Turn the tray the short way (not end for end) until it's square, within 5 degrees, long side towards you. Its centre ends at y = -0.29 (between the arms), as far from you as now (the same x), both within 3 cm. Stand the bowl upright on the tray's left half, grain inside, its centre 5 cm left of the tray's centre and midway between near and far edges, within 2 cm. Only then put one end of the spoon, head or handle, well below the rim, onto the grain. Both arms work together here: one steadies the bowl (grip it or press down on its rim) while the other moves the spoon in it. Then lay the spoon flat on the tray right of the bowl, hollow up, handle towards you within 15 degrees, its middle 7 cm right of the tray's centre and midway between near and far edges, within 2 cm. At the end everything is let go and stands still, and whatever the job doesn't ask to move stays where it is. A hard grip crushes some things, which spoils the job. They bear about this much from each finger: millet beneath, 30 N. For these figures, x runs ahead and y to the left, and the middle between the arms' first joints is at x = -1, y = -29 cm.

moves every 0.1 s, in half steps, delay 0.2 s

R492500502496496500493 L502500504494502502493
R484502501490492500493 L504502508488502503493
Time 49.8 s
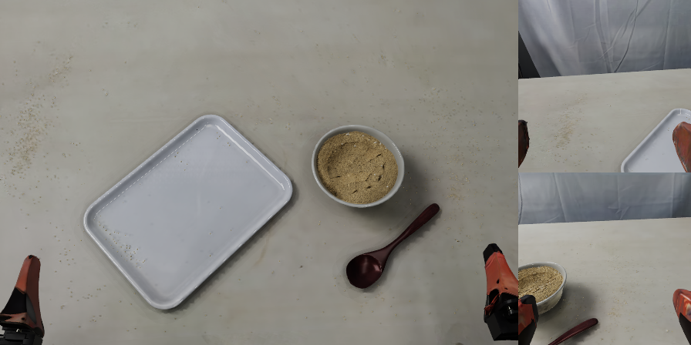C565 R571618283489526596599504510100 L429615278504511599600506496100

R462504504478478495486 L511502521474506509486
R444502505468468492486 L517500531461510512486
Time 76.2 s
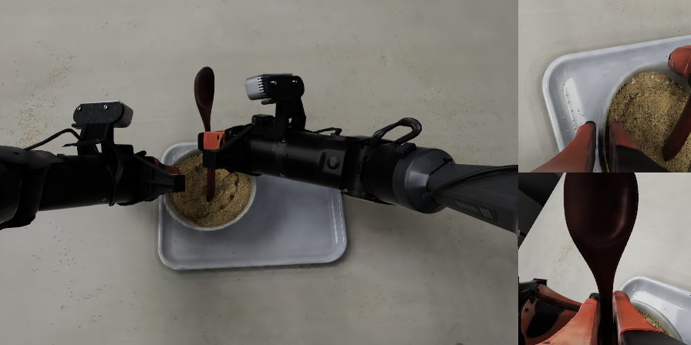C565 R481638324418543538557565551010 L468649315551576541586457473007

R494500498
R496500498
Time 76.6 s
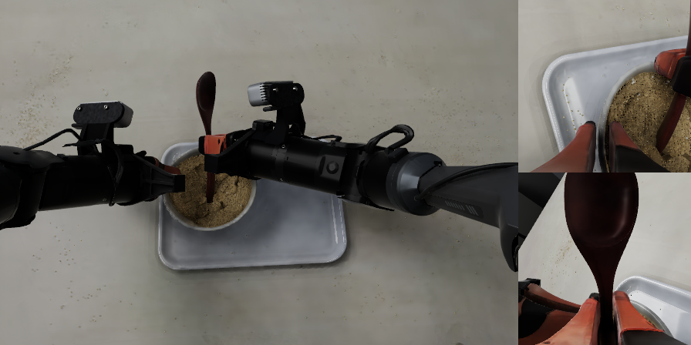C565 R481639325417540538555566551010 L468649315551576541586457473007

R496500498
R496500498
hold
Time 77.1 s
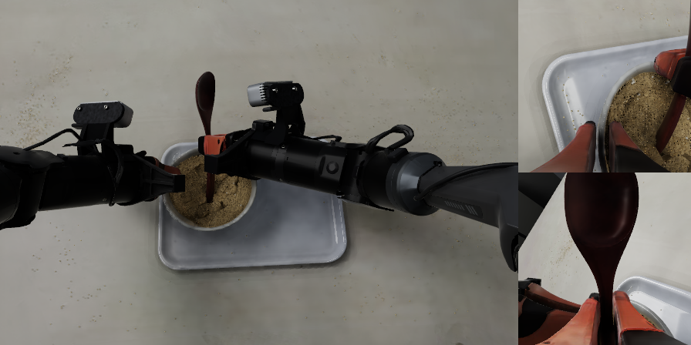C565 R481639325417540538555566552010 L468649315551576541586457473007

R480502499
R488504509
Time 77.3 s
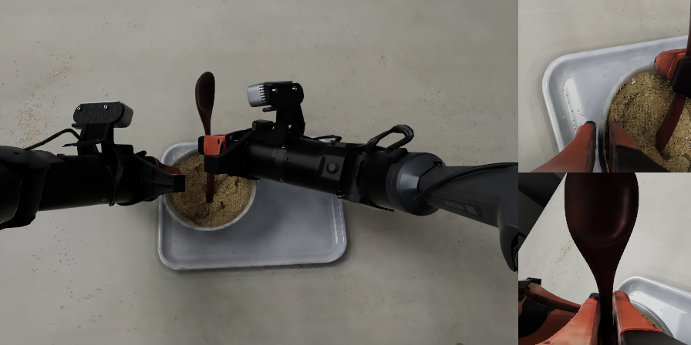C565 R481639325416540538555566552010 L468649315551576541586457473007

R501502522
R519502515
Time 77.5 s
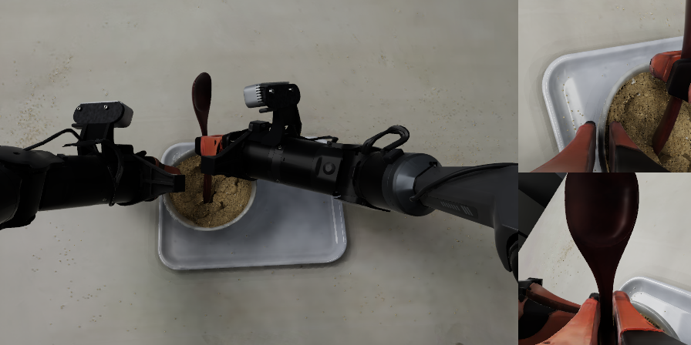C565 R479639324416539537554566553010 L468649315551576541586457473007

R534500508
R527500489
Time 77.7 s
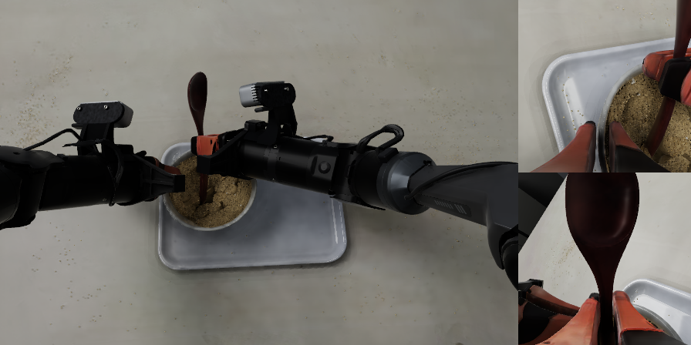C565 R479639325416539537554566552010 L468649315551576541586457473007

R517500473
R495500478
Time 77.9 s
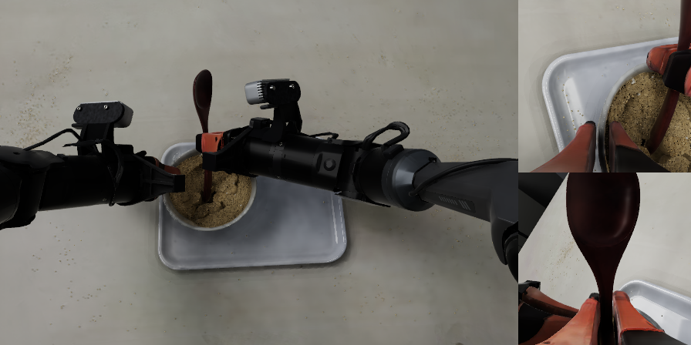C565 R481639325416539537554566552010 L468649315551576541586457473007

R477500487
R480500505
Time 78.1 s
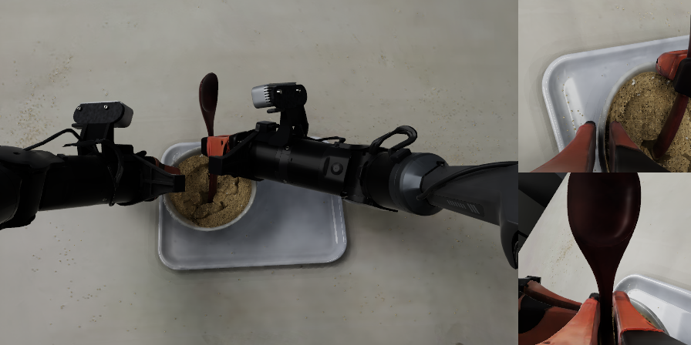C565 R481639324416539538554566552010 L468649315551576541586457473007

R491500524
R505494524
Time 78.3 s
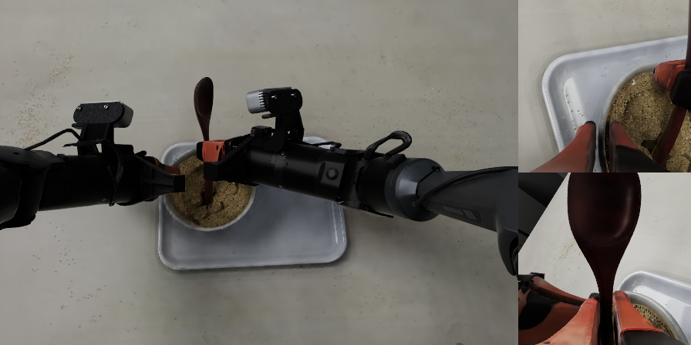C565 R479639322416539537554566553010 L468649315551576541586457473007

R517484519
R517454517 L500500500500500500525
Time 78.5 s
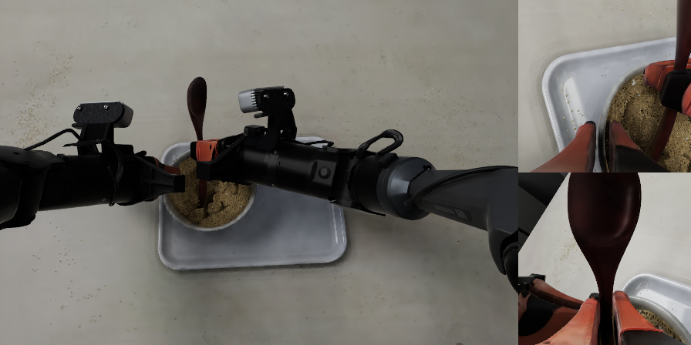C565 R478639324416540536554566553010 L468649315551576541586457473007

R513422519 L500498500500500500525
R521404513506512490491 L494492496500500500513
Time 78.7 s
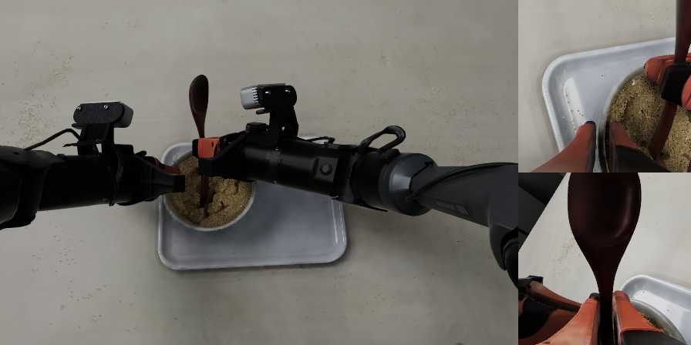C565 R480639324416541536555565552010 L468648315551576541586457473017

R534398508511522483491 L488484491
R544424500513530475491 L473466481
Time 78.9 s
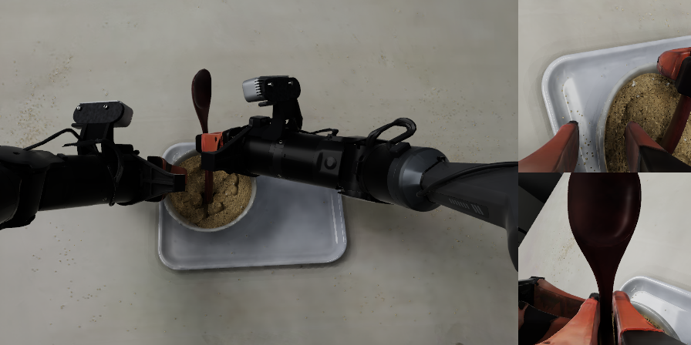C565 R481633325417543537556564552010 L468648315551576541586457473030

R549452490509530470491 L460452468
R559480483504532464491 L450444460
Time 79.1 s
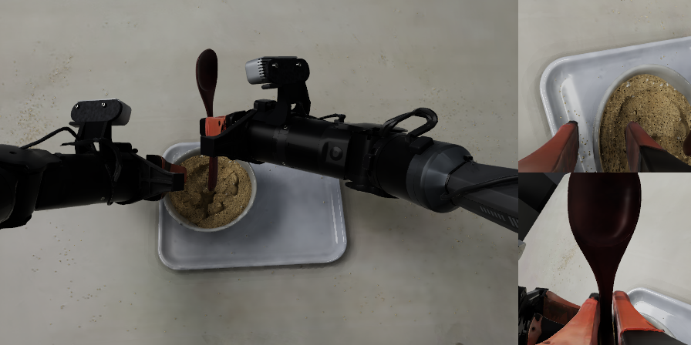C565 R484626326424546545564557551010 L467645315551575542586457472030

R569490481500534458491 L448444455
R577502480492536452491 L460460462
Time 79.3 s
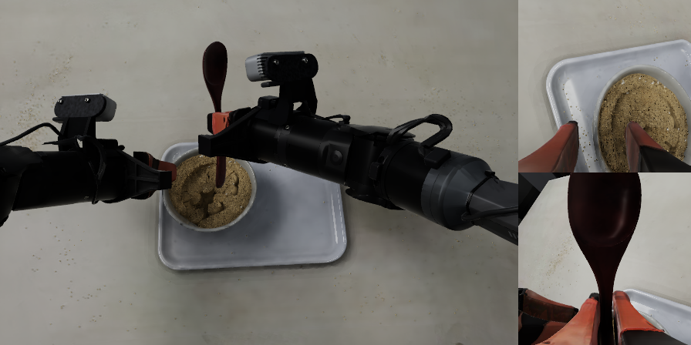C565 R487624324432553551573549547010 L463639312552574542586457472030

R559502483490526463491 L475484475
R561512477480526457491 L481494481
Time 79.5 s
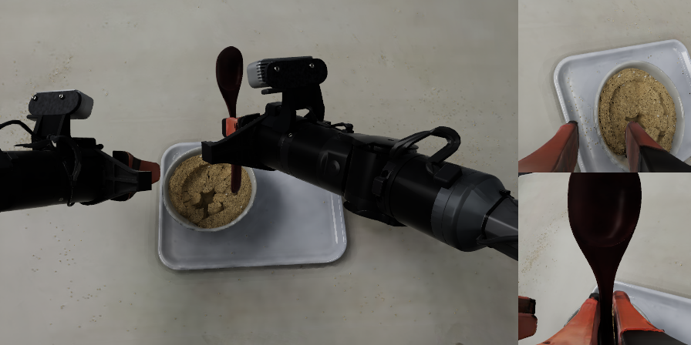C565 R493625322445561557584539539010 L460633310552574542585456472030

R559518475466524454491 L487500487
R567526475454526450491 L490504492
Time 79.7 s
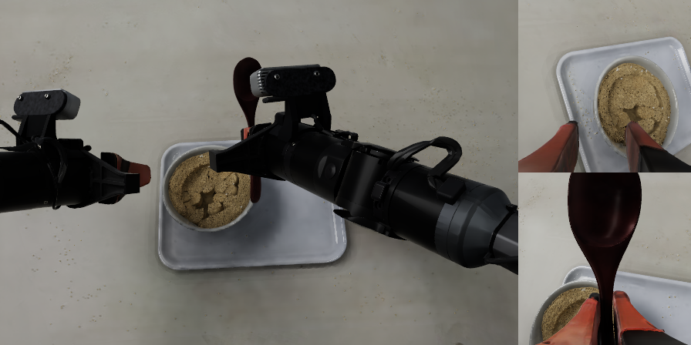C565 R498628320457571556590530532010 L459632308552575541585456472030

R561540471442520453491 L492508494
R560554467432520457491 L492508496
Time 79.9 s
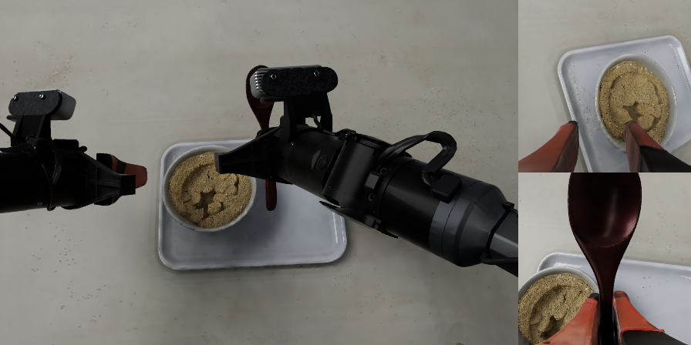C565 R502629318472582550595519523010 L459632308552575541585456472030

R557574471432516465491 L494508496
R551588472433514475491 L494508496
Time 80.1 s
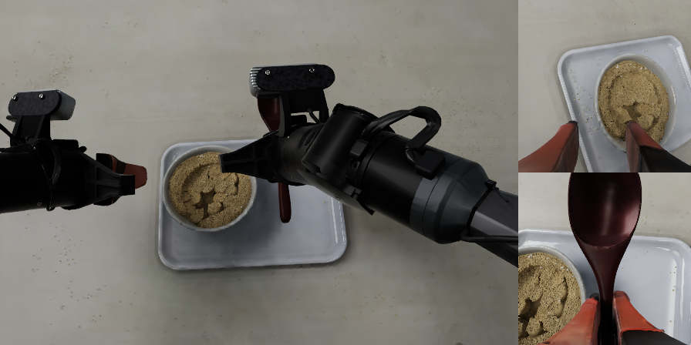C565 R506634316485592535598509516010 L459632308552575541585456472030

R533594482457510486491 L494508496
R516590491478506495491 L496506498
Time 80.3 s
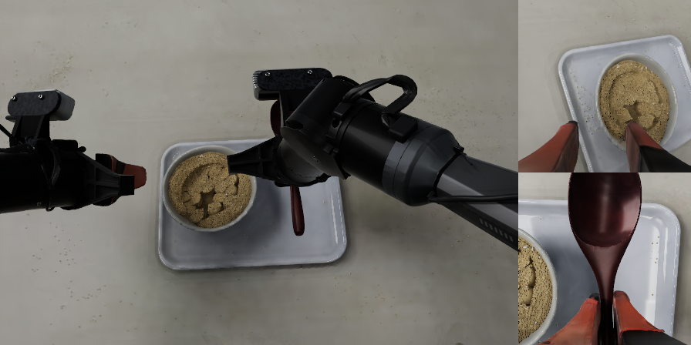C565 R511642314495598517599503511010 L458632308552575541586456472030

R504566498494504500491
R502548504
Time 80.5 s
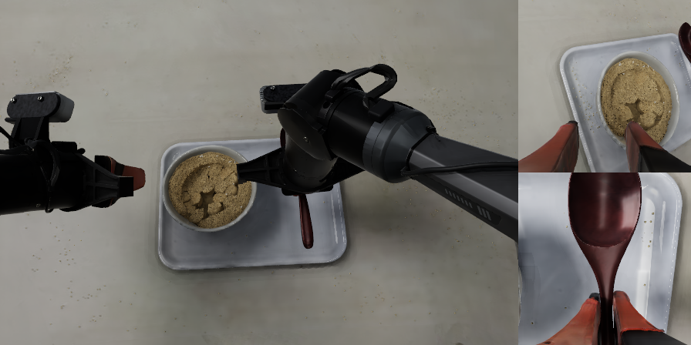C565 R512650312499600508600501510010 L458632307551575541586456472030

R502532506
R502522506
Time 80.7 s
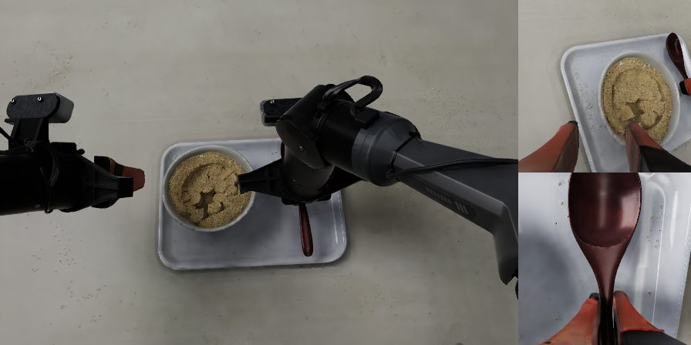C565 R513656312499600507600500510010 L458632307551575541586456472030

R502510504500504502515
R504504502500506502515
